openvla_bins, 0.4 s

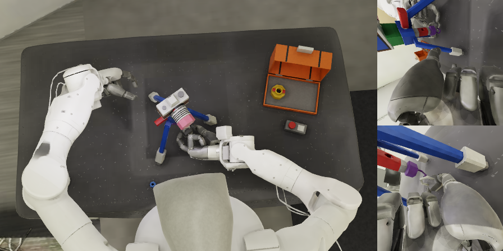R -5 16 1517, -52 -73 45, 84 -52 13, 32, tips -48 -77 196, -46 -117 195, -23 -77 97, -4 -81 91, 15 -88 82. L -179 -106 1462, 62 52 60, -19 -64 75, 58, tips -50 65 200, -49 135 199, -21 75 100, -1 76 94, 18 83 84. Camera 1538, 0 -24 -97

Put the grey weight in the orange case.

144 130 118 129 126 128 52 128 128 128 128 128 128 128 128 128 128 128 128 128 128 128 128 128 128 128 128 128 149 128 128 128 128 128 128 128 128 128 128 128 128 128 128 128
